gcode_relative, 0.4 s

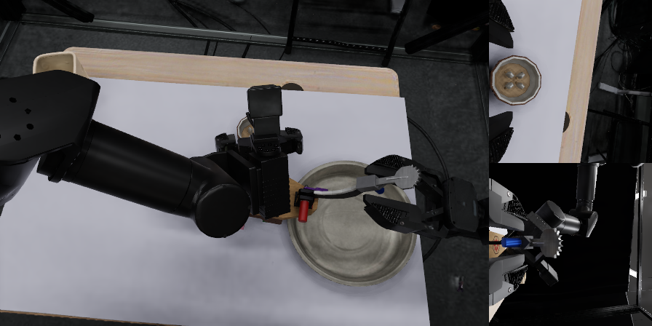R 375 -150 219, 9 95 29, 100 -10 0, 34. L 534 28 65, 70 12 -70, 17 -99 0, 82. Camera 155 21 759, 41 3 -91, 7 -100 0

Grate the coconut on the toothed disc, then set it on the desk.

T1 G91 G1 X0.0 Y0.0 Z0.0 A0.0 B0.0 C0.0 S34.0
T2 G91 G1 X6.0 Y1.4 Z-6.9 A-0.1 B0.0 C0.1 S82.4
